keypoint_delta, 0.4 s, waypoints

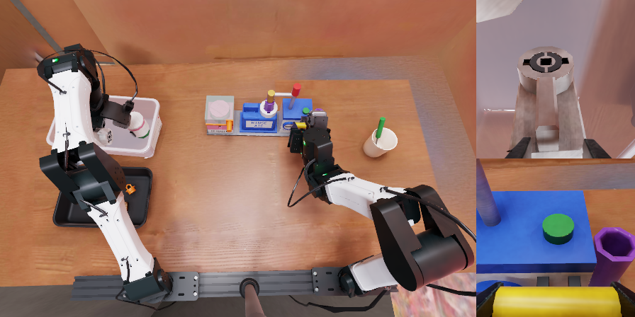R 194 707 369, 3 45 89, 100 0 -4, 63. L -425 677 364, -35 93 -7, 1 -7 -100, 31. Camera 801, -1 94 35, 100 1 0

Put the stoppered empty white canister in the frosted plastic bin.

R501503498469505499530504497 L492465453560522538519498537
